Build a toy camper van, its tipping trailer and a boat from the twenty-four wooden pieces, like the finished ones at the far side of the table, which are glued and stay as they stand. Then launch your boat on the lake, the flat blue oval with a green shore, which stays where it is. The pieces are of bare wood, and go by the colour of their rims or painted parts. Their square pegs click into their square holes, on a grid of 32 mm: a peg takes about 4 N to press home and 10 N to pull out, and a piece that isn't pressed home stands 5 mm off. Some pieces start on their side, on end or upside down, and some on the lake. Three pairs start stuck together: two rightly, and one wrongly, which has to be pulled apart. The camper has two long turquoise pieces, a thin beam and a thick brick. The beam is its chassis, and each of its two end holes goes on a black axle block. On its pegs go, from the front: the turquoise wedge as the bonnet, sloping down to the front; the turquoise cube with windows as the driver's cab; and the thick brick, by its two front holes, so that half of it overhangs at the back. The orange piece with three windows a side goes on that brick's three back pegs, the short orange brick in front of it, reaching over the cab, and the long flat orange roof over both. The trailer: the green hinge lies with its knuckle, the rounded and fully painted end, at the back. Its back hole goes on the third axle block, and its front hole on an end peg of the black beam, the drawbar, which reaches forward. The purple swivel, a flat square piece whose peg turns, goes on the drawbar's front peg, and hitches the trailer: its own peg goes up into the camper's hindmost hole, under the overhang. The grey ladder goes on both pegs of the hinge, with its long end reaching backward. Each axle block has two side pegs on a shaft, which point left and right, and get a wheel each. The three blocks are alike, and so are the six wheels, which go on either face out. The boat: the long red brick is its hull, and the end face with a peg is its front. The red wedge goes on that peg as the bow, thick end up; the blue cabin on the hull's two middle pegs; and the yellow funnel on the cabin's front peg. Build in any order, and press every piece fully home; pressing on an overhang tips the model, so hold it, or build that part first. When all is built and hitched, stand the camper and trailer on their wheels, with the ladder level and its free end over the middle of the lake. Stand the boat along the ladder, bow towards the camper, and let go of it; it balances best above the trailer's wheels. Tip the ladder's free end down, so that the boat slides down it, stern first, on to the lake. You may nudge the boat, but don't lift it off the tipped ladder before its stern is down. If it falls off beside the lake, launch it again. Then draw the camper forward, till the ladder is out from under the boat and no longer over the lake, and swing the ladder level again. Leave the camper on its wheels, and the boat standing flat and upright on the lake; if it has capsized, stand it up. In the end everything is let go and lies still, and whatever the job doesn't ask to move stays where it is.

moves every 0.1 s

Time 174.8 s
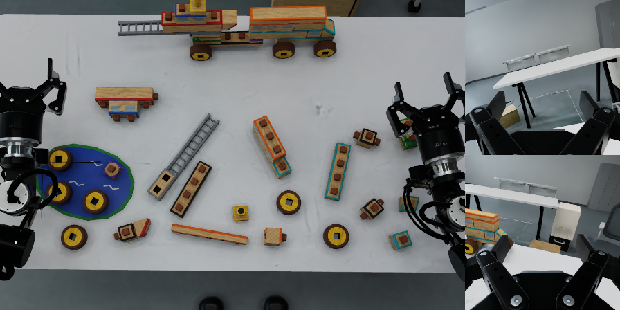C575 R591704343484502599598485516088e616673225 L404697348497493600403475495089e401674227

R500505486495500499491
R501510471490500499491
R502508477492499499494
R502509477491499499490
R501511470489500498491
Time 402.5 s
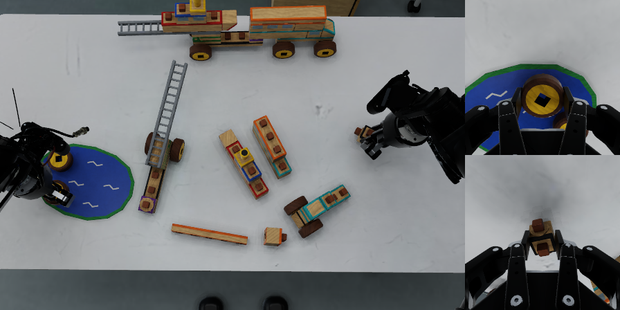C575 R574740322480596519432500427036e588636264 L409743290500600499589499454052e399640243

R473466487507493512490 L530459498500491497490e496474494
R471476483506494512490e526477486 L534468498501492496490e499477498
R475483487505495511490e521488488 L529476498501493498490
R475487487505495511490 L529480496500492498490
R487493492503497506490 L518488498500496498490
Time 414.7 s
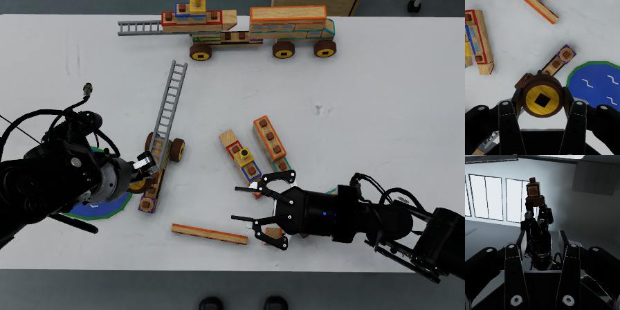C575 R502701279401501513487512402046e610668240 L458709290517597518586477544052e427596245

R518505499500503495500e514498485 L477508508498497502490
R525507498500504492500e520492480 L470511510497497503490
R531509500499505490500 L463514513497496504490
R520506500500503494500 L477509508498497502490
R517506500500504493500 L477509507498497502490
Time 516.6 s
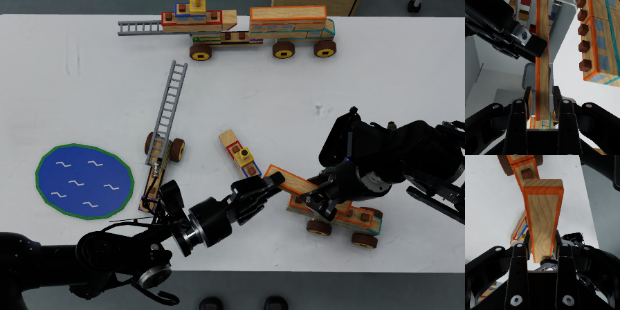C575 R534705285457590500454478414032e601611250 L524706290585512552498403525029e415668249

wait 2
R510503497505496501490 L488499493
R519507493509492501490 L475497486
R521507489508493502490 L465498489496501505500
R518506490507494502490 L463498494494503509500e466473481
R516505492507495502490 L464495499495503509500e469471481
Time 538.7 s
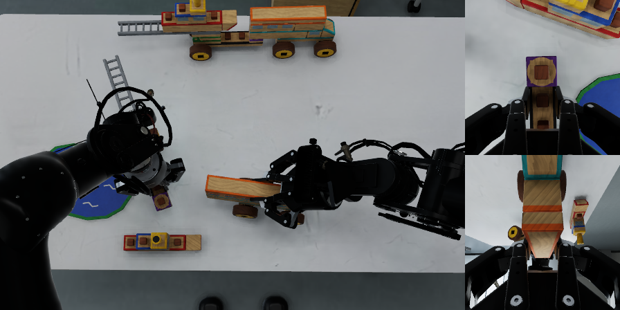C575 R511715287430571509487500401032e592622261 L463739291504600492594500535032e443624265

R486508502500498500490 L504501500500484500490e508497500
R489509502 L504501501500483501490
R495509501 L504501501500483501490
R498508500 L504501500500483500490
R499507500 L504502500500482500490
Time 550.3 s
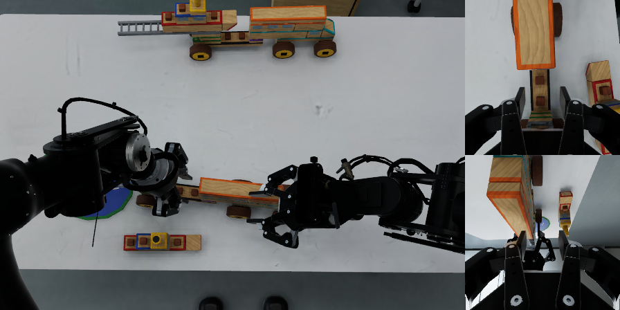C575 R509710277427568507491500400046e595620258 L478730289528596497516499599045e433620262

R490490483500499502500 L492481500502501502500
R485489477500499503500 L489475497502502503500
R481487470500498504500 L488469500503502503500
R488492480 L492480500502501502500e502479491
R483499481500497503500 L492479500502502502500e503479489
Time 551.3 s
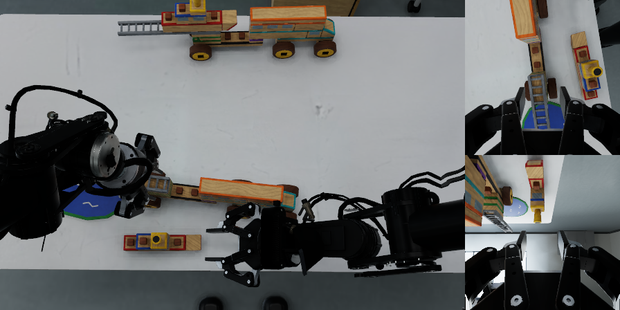C575 R489712261417556502498501400046e586630265 L465706287517599504525492597045e428599249

R485519499 L485486498503502502500e502484486
R487520500499499502500 L484500496502502502500e504490492
R483525505500499503500 L476511495503503504500
R482530504500498503500 L474513493503502504500
R487521501 L482509494
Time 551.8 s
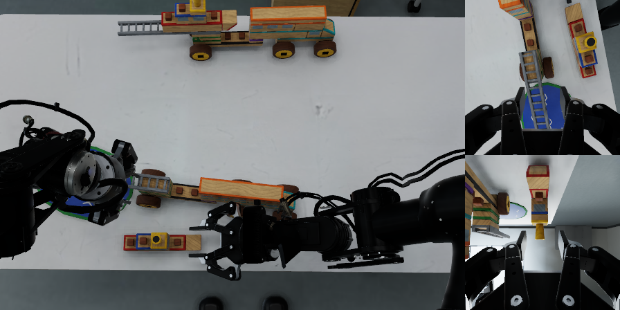C575 R481724263415552500500501400046e578644267 L454707285512599508529488595045e427596244

R488517500 L493504496
R487515500499499501500 Le510495500
R488514499e493520498 Le513494501
R491512500e497518497
R493509499500500501500
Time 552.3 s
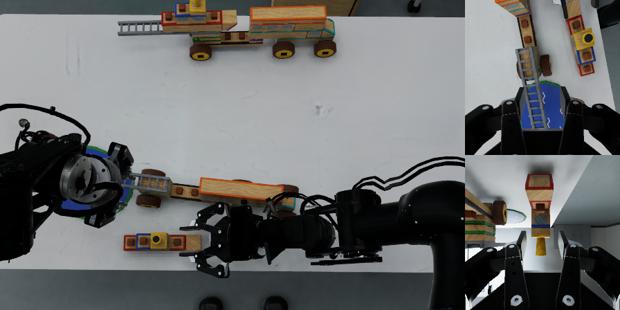C575 R476731264414551499501500400046e574652266 L453708285512599509529488595045e429595244

R494507499
R494507499
R494506500 Le510496500
R495506499 Le512496501
R495506499e501512497
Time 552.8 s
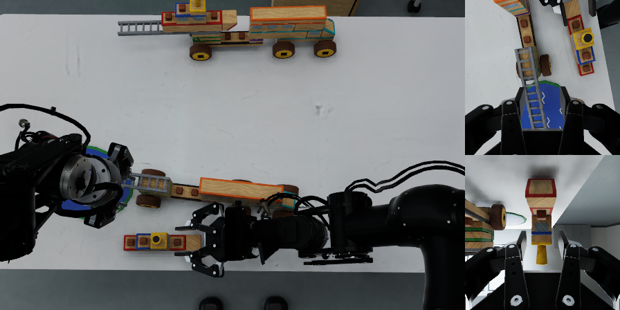C575 R473734264414550499501501400046e572655266 L453708284512599508529489595045e431594244

R496504499e503511496
hold
hold
hold
hold
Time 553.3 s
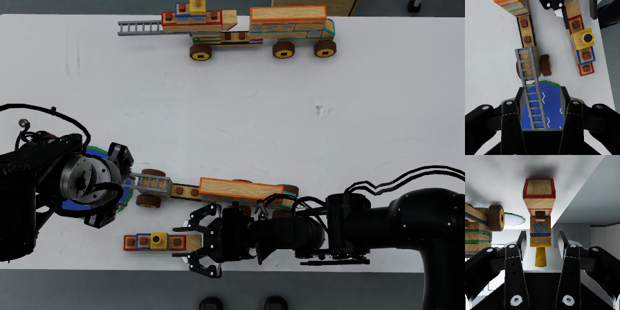C575 R472734264414550499501500400046e572658265 L453708284512599508529488595045e431593244

hold
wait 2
R492505500 L488497494
R483510499 L477494488
R483509497 L471492485
R489505497 L470492484
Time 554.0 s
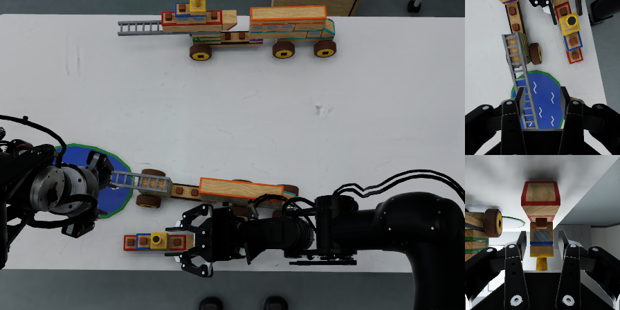C575 R468737264414551500501501400046e569661264 L444706280511599508530489595045e427591239

R492504498e500512495 L473493485e490492481
R493503498e501513495 L486495492e501493491
R494502499 L496498499
R496501499500499501460
R497500498500499501460
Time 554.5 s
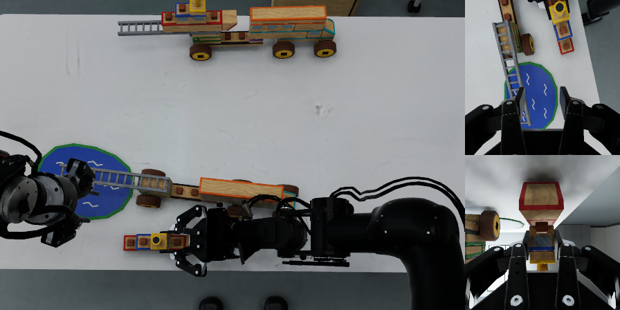C575 R465739264414550499502501400033e568665263 L438704277512599509529488595045e425589235

R499500499500500501467
R499500498500500500469
R499500499500500500469
R499500499500500500469
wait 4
R500486500
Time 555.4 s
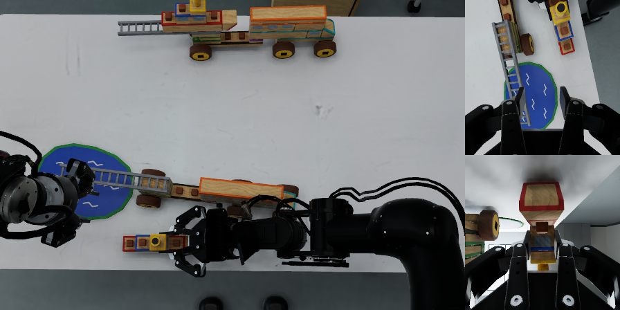C575 R465738263413550499502500400032e569664263 L438704277512599508529488595045e425589235

R500472500
R499463503 Le509497502
R500462504500501501490 Le512496503
R500464503e514484504
R499464506501502501490e514485503
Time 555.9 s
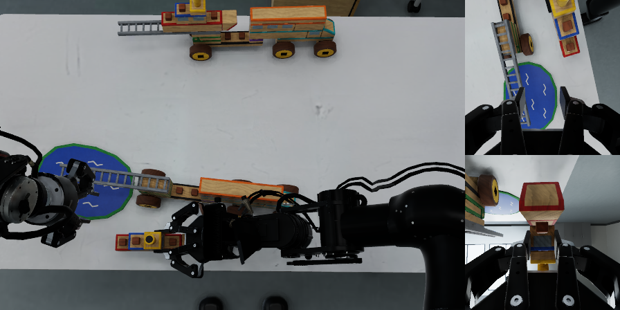C575 R465722264414550499500500400032e573655266 L438704277512599508529489595045e428589236

R499462509501504501490
R499464508501503501490
R497472518501502501490 Le512497503
R495479530501503501490 Le513497503
R495482533501504500490
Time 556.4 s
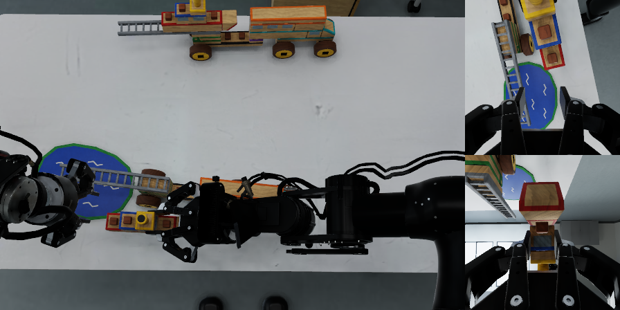C575 R464708272413550504495500400032e575647267 L438704277512599508529489595045e430588236

R495489533500503500490
R494494535501502501490
R494498534501503501490
R495497519 Le511498503
R496498515 Le512498503
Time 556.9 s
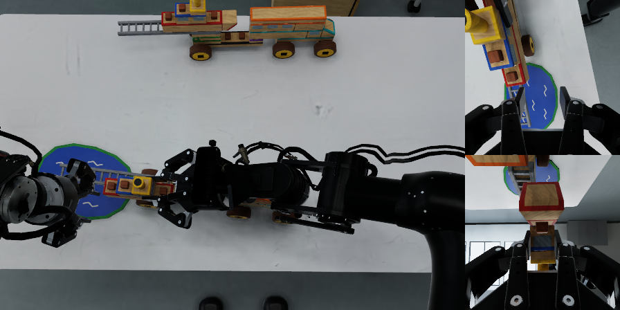C575 R462707286414550508491500400032e572647268 L439704277512599508529488595045e432588237

R496499516500501501490
R496499518
R496499512
R497498507
R499501503
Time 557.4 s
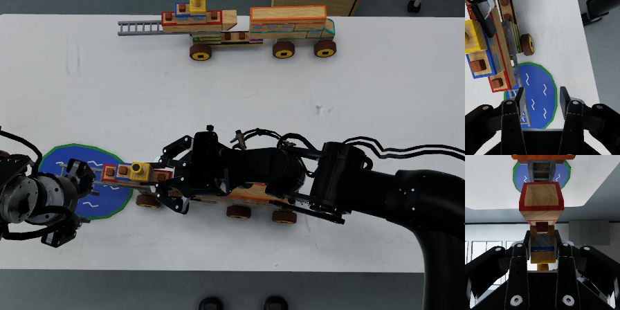C575 R461707292414549509490501401032e570648268 L438704277512599508529489595045e433588237

R499504500 Le509499502
R499507500 Le510499502
R500507500
R500507500
R500506500e501509498
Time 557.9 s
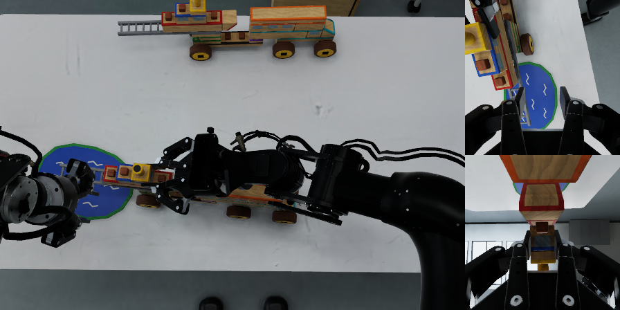C575 R460711292413549509490501401032e569650267 L438704277512599508529489595045e435587238

R500503500e502507499
hold
R499498501
R499498500
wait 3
R501502500499501500490
R502505500499502501490
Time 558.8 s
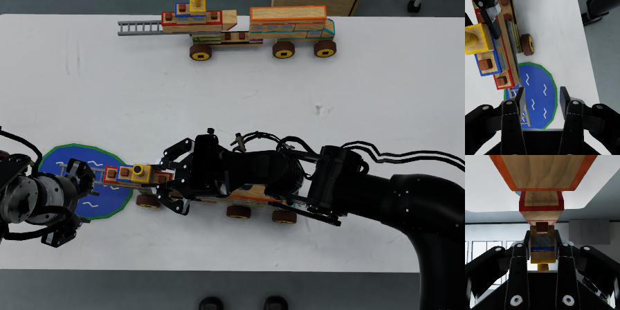C575 R460712292413549509489500401032e569652267 L438704277512599508529489595045e435587238

R502505500
R501505501
R501505501
R501506501
R500505500
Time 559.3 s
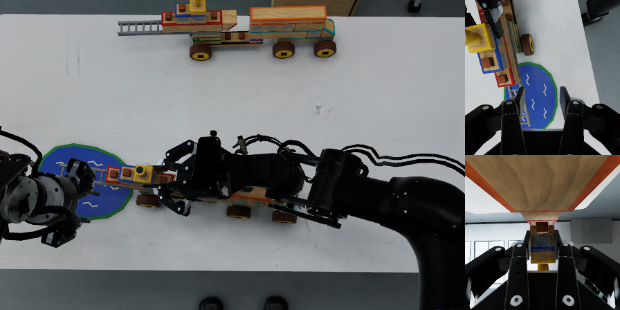C575 R461714292413548510488499401032e569653266 L438704277512599508529489595045e435587238

R500503500
hold
hold
hold
R500501500500500500516 L492505508501498500483
R500501500500500500516 L483510516502496499483
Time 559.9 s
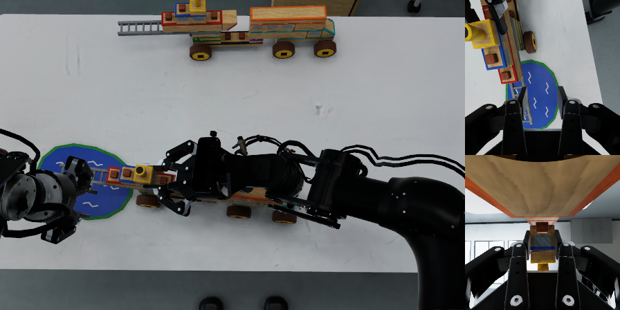C575 R461714292413548510488499401038e569654266 L437705279512599510528487595035e435589239

R500500500500500500513 L477515520502494498473
L475516521502493498481
L478514517501494499489
L479515517501494499493
L478516520502494498495
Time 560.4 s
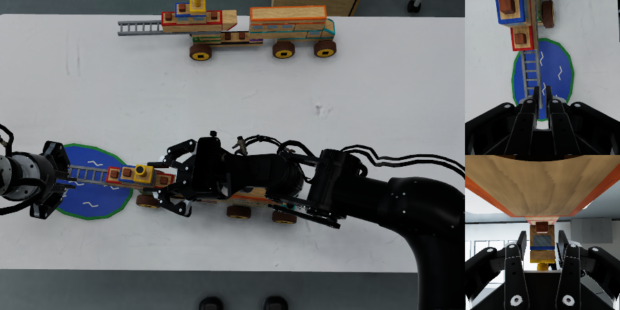C575 R461714292413548510488500401046e570653266 L425712290513598515517483597009e428597246

L479515518502494498500
R511495499 L482521515501495499500
R522489498 L484528513501496499500
R523490502 L488524509501497499500
R526492505504501497500 L493512502
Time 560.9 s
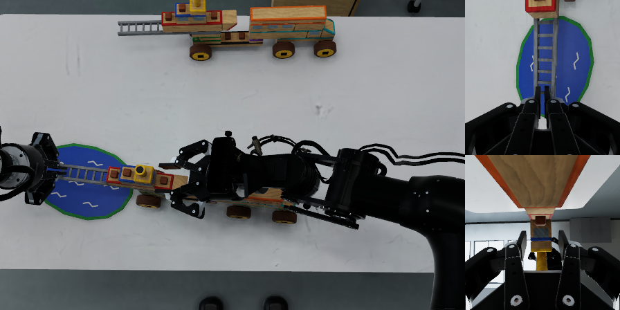C575 R468711291413549510488500401046e577650266 L418722297514597519510480597007e424607252

R533492506507501494500 L498504500
R537491508508501494500
R523494506505501497500e519491496
R523496507505502496500
R530495507508502494500
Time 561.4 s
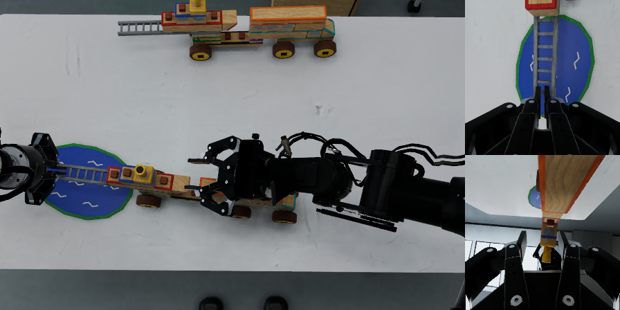C575 R482709293418555517488513402046e587643265 L418723297514597519510480597007e423608253

R536494510510501493500
R523496507506501496500
R524496508506502496500
R531496508508501494500
R537495510509501492500
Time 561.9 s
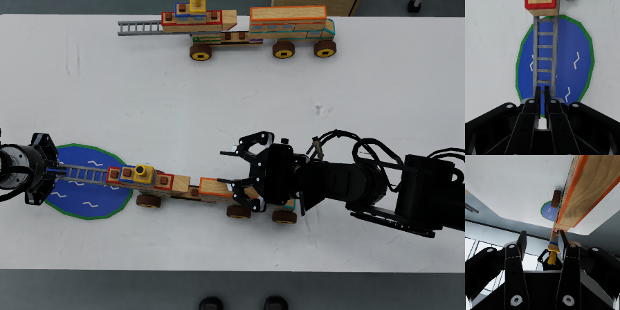C575 R497707297425561526489527404046e597636261 L418723297514597519510480597007e423608252

R523496507506501495500
R523495507506501496500
R531495508509501494500
R537494511510502493500
R522496506506502496500
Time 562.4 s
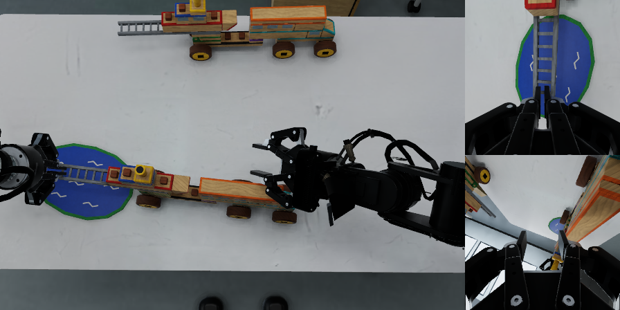C575 R511705300431564535492541409046e604630255 L418723297514597519510480597007e423608252

R523496507506502496500
R531495507508501494500
R537494510510502493500
R523496507506501496500
R523496506506501496500
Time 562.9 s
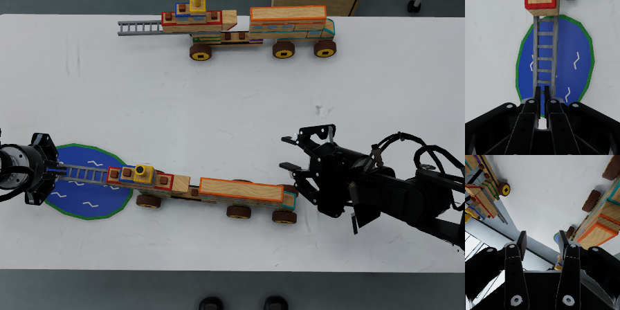C575 R525704303438565544495553415046e610626249 L418723297514597519510480597007e423608252

R530495507508501494500
R534495508509502493500
R523496507506501496500
R519496505505501497500
R519496505505501496500e503490492
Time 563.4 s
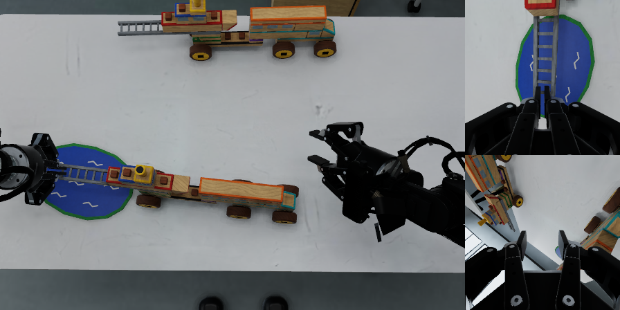C575 R538703306445565552500563422046e615624243 L418723297514597519510480597007e423608252

R517496505504501497500e501489494
R513496504504500498500
R511497504504501498500
R509497503503501498500
R508497502
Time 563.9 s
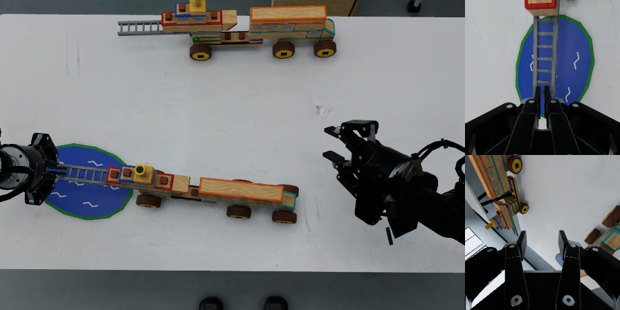C575 R544702307448564556502567426046e616621240 L418723297514597519510480597007e423608252

R508498502502500499500e497490499
R507498502502500499500e495489501
R506497503503500498500
R503497502
hold
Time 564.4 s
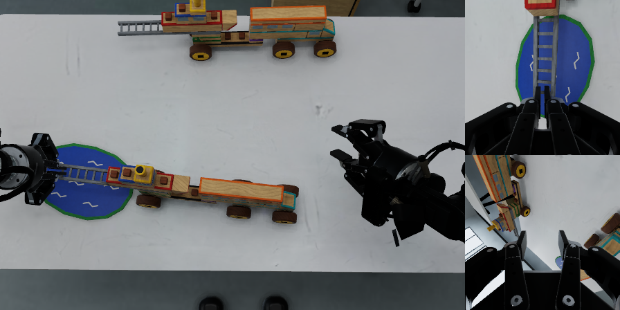C575 R547701308449564558504569427046e616618240 L418723297514597519510480597007e423608253

hold
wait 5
L500506500
L500512500
L499517499
L498519500
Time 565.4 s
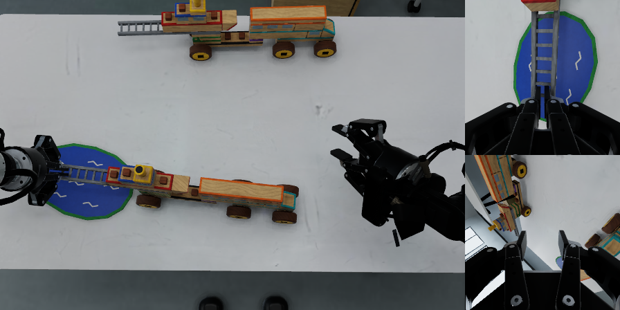C575 R547701308450564558504569428046e616618239 L417727297514597519509479597007e423611254

L498520499
L498520499
L499519498
L500518498
L501518498
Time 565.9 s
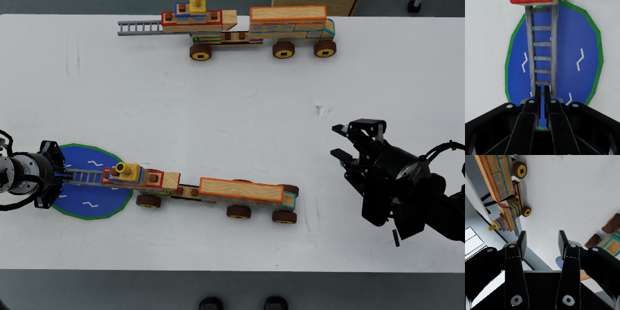C575 R547701308450564558504569428046e616618239 L416737297514597519509479597007e422619258

L502518499
L503518498
L504518498
L504517498
L504515499
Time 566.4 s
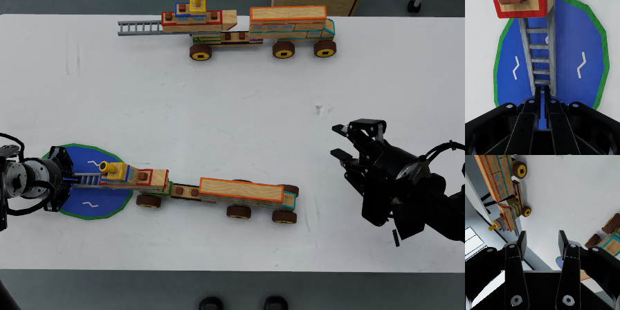C575 R547701308450564558504569428046e616618239 L417745297514597519509480597007e423626260

L503509499
L502503499
L492491499
L483480500
L471468504
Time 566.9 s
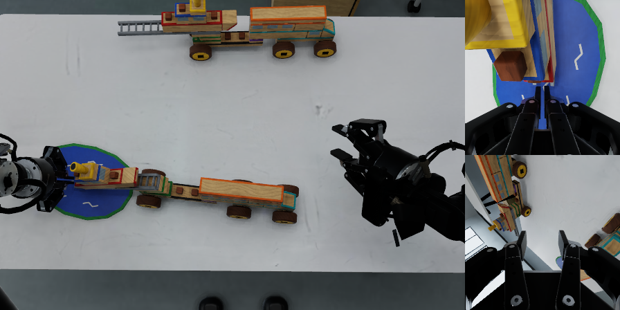C575 R547701308450564558504569428046e616618239 L413741297514597518510481598006e421624258

L467462506e480479482
L465459507e480480481
L466459508
L478475506
L492491503
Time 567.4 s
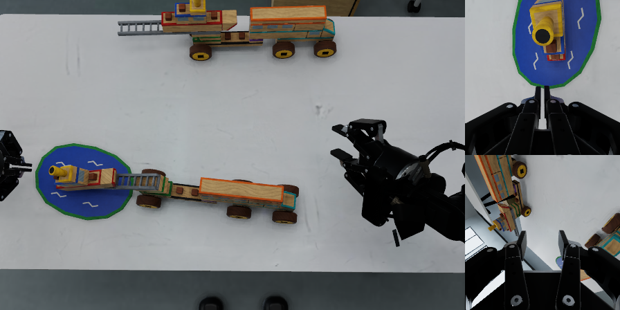C575 R547701308450564558504569428046e616618240 L399726299514597519510480597006e414617252

hold
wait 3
R495507492492501503500
R489514484485501506500
R485515481483500507500
R486516481482500507500
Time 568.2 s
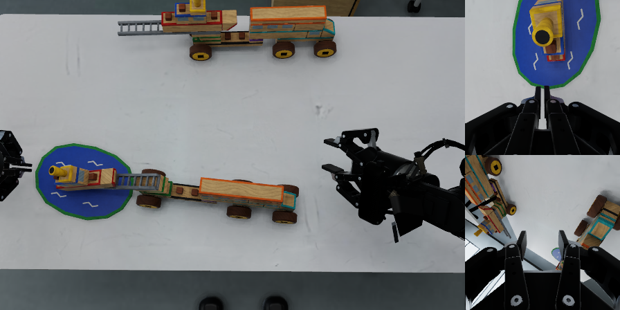C575 R543706301445570545497552415046e614619242 L399725299514597519510480597006e414616252

R486516481482500506500
R486516481483500506500
R485516480483500507500
R486516480482500507500
R486517481482500507500
